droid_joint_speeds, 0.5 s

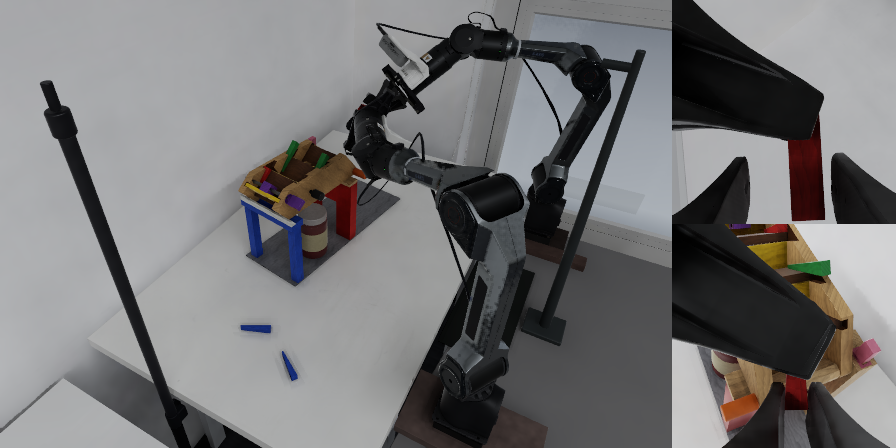R joints 19 83 -81 33 45 -57, 363 -83 323, 57 58 -58, 80 -56 23, 9. L joints -31 94 -72 65 -33 62, 376 -53 340, 50 -86 -3, 47 31 -83, 36. Camera -27 787 775, 38 -68 -63, -87 -49 0

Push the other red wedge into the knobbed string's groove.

[0.00, 0.00, 0.00, 0.00, 0.00, 0.00, 1.00, 0.00, 0.00, 0.01, 0.00, 0.00, 0.00, 0.59]
